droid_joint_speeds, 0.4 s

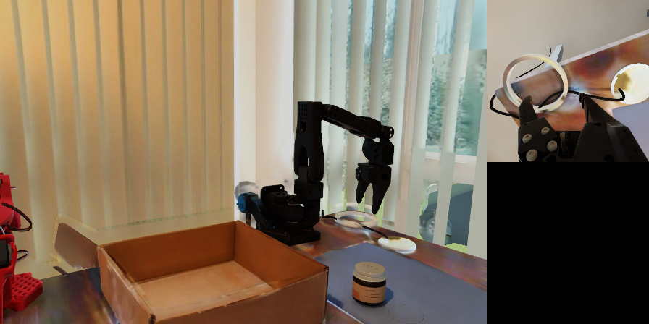R joints -85 -2 21 70 84, 11 185 47, 0 1 -100, 97 -24 0, 52. Camera 587 -427 265, -87 47 -16, 48 88 1

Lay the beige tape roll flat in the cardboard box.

[-0.09, 0.09, 0.06, -0.16, 0.00, 0.54]
